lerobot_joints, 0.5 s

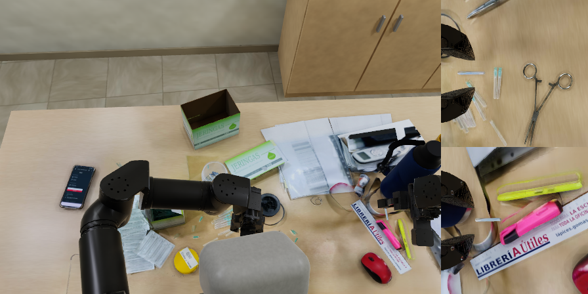R joints -72 -75 84 -81 80 -57 13, 438 -506 39, 26 0 -97, 2 100 0, 43. L joints -83 20 -107 -100 -19 -9 -71, 341 -29 39, 0 0 -100, 9 100 0, 44. Camera 2 36 1196, 49 2 -87, 2 -100 -1
{"right_j1.pos": -72.1, "right_j2.pos": -75.2, "right_j3.pos": 84.3, "right_j4.pos": -81.1, "right_j5.pos": 80.4, "right_j6.pos": -57.3, "right_j7.pos": 13.2, "right_grip.pos": 46, "left_j1.pos": -82.9, "left_j2.pos": 19.9, "left_j3.pos": -107.5, "left_j4.pos": -99.7, "left_j5.pos": -19.1, "left_j6.pos": -8.7, "left_j7.pos": -71.4, "left_grip.pos": 48}

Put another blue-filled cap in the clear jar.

{"right_j1.pos": -72.1, "right_j2.pos": -75.2, "right_j3.pos": 84.3, "right_j4.pos": -81.1, "right_j5.pos": 80.4, "right_j6.pos": -57.3, "right_j7.pos": 13.2, "right_grip.pos": 47, "left_j1.pos": -81.6, "left_j2.pos": 19.5, "left_j3.pos": -108.2, "left_j4.pos": -98.9, "left_j5.pos": -20.5, "left_j6.pos": -8.4, "left_j7.pos": -70.3, "left_grip.pos": 24}
